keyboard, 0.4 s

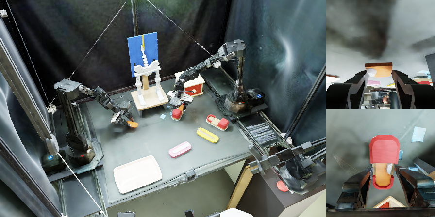R 94 1117 1044, -6 99 -14, -91 1 41, 48. L -191 1111 927, 66 72 -21, 32 -2 95, 35. Camera 1153, 0 73 68, 100 0 0

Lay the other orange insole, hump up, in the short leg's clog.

R> d2 r25 w2 L> d58 r1 s10 q6 x13
